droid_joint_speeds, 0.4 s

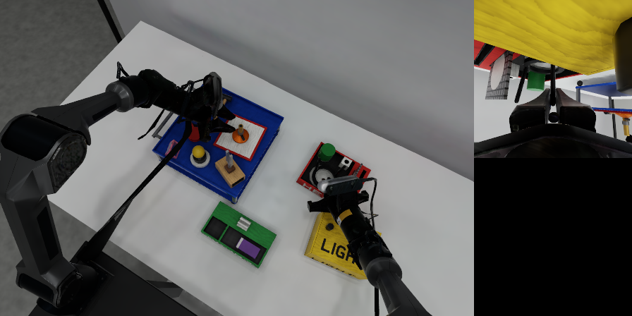R joints 12 135 -73 -45 -26 25, 505 -72 83, 64 52 -57, -66 75 -6, 7. L joints 7 124 -84 -61 52 106, 486 214 168, 40 -66 -64, 86 52 0, 29. Camera 167 1 835, 34 20 -92, 52 -86 0

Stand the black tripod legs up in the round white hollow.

[0.01, -0.01, 0.00, 0.01, 0.03, 0.00, 1.00, 0.00, 0.00, 0.00, 0.00, 0.00, 0.00, 0.70]
